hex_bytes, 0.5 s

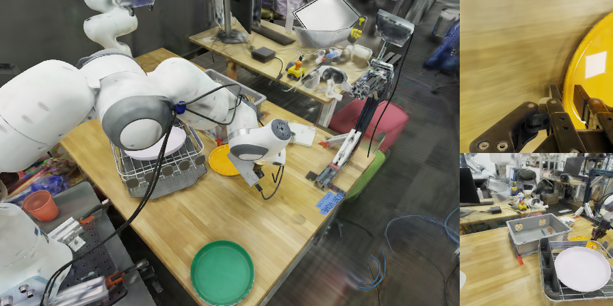R 58 804 698, -26 91 33, -57 -42 70, 22. Camera 822, 0 71 70, 100 0 0

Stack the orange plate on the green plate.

800806803800800800C07
